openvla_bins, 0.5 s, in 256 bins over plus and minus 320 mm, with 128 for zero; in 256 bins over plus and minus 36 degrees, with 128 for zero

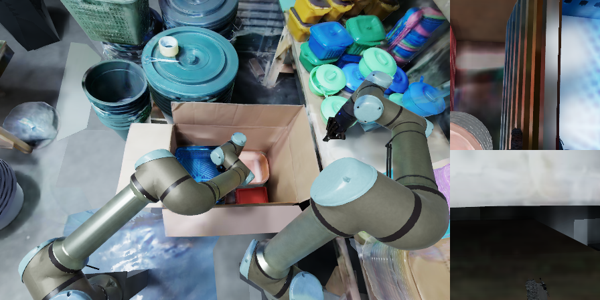R 450 -48 951, -20 60 77, 5 79 -61, 0. L -7 141 1271, -25 63 73, -96 -7 -26, 20. Camera 1574, 13 -42 -90

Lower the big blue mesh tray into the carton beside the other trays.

128 128 128 128 128 128 0 124 138 149 128 128 128 0
